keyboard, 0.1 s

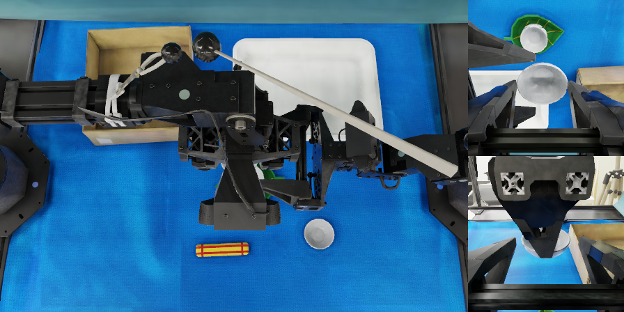R 31 586 171, -100 0 3, 3 0 100, 68. L 9 578 169, 0 100 0, -100 0 0, 55. Camera 798, 0 96 28, 100 0 0

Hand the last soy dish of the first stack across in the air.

R> a3 x1 L> x41
